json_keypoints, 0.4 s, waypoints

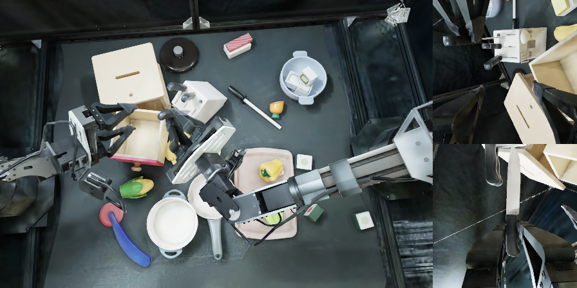R 91 51 207, 85 47 -24, -52 68 -53, 11. L 102 142 181, 46 -78 -43, -29 33 -90, 60. Camera -97 -12 714, 24 -3 -97, -9 -100 1
{"right": {"points": [-11.2, -5.1, 235.5, 99.1, 40.5, 215.3, 83.0, 61.5, 198.9]}, "left": {"points": [47.2, 235.2, 232.7, 90.8, 154.8, 145.4, 113.7, 128.8, 217.2]}}

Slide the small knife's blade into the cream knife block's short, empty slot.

{"right": {"points": [-11.1, -6.9, 231.0, 96.2, 42.8, 208.1, 85.8, 56.2, 197.3]}, "left": {"points": [47.1, 235.2, 232.8, 90.8, 154.7, 145.5, 113.6, 128.7, 217.4]}}
